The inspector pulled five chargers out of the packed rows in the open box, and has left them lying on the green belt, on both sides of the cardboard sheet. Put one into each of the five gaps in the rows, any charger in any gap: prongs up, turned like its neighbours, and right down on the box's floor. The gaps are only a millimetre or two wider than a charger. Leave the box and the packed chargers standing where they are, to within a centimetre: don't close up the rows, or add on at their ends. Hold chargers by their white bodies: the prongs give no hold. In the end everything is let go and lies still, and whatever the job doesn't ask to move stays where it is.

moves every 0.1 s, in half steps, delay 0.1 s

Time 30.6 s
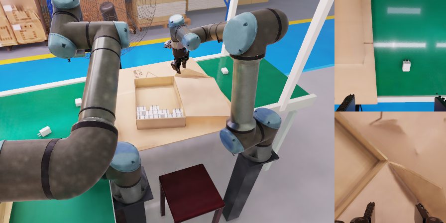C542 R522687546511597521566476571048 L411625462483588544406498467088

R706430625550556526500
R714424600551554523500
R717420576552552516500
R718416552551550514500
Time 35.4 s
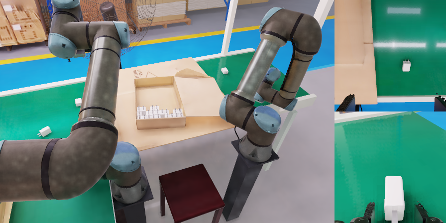C542 R642724577508560580600500490047 L411625462483588544406498467087

R499500502500502500460
R500500500500500500470
R500498500500500500478
R500496500500500500478
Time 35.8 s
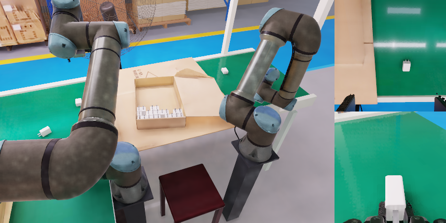C542 R642724577508560579599500490022 L411625462483588544406498467087

R500484500500500500478
R500474500
R500466500
R500466500
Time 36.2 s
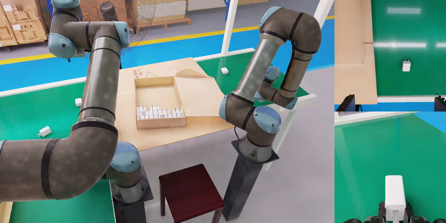C542 R643721577508560579599500490022 L411625462483588544406498467087

R498466499
R498466499
R498478499
R500490500
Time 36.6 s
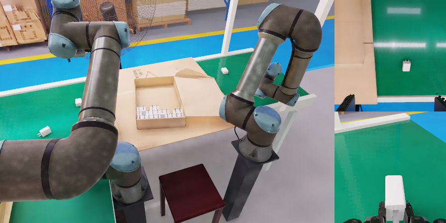C542 R643716577508560579599500490022 L411625462483588544406498467087

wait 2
R484492502500496496490
R446468511498484484490
R387436519496468466490
R329402518498450452490
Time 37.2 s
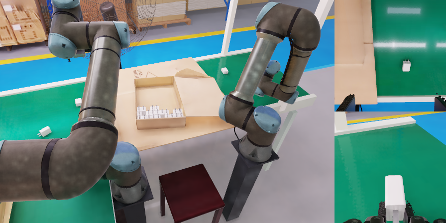C542 R637712578507560579600494495022 L411625462483588544406498467087

R282378506500438440490
R252360479504430431490
R238352449508428426490
R241352414513426425490
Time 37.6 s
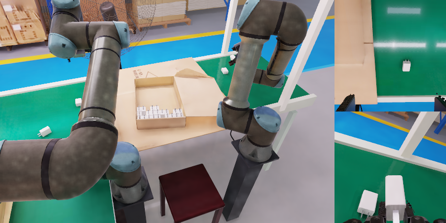C542 R599690578499559581585458531022 L411625462483588544406498467087

R262360390516430429490
R294376375517436436490
R336396377518446445490
R383422393514458458490
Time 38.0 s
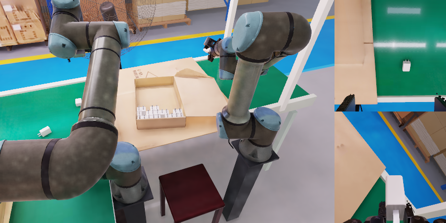C542 R554664556487553584535423554022 L411625462483588544406498467087

R430452427509474473490
R470480467504488489490
R493496491
hold
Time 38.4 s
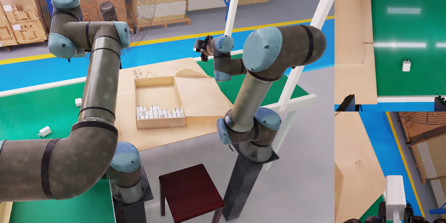C542 R545658547483551584520418554022 L411625462483588544406498467087

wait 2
R493504495499498497490
R471516480496490488490
R442532455493476474490
R412548428490462460490
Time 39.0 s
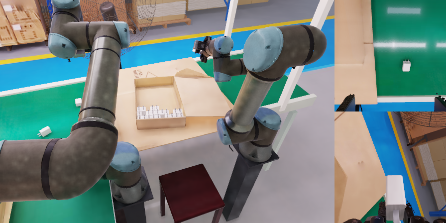C542 R541660544482554582511418556022 L411625462483588544406498467087

R397558403490450449490
R387566379491442441490
R388570360494432435490
R396574345496426429490
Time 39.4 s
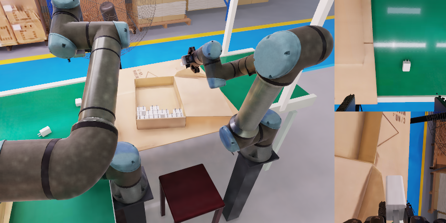C542 R524670527477564573470424557022 L411625462483588544406498467087

R411572335498422428490
R430564336502422430490
R446556343504426435490
R462548358508430441490
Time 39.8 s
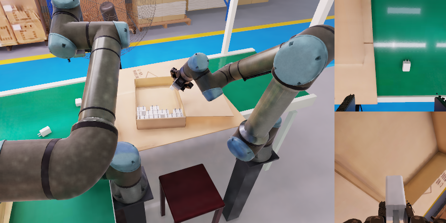C542 R507683495476577560415453525022 L411625462483588544406498467087

R477538379509440450490
R487528409507454462490
R494516444505472476490
R497506475502488490490
